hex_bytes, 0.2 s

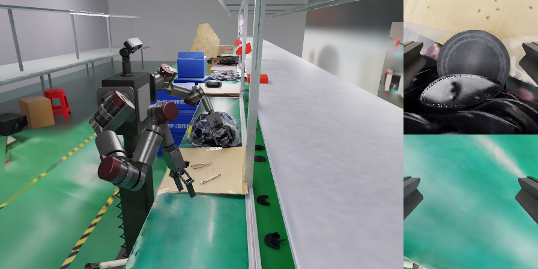R -57 628 1034, 32 95 -4, 53 -21 -83, 82. L 144 698 1763, 41 85 -33, -91 34 -24, 82. Camera 754, 0 34 94, 100 0 0

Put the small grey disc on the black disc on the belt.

8008008008008008000117F080D80C7FF7F880C153
